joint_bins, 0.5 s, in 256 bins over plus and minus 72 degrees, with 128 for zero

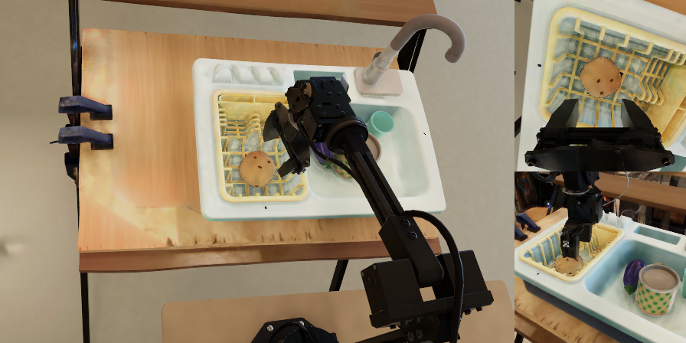R joints 2 0 18 -1 70 77, 296 2 107, -2 1 -100, 97 24 -2, 49. Camera 11 253 757, 35 -29 -89, -15 -96 25

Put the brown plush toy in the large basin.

128 130 132 128 122 130 255
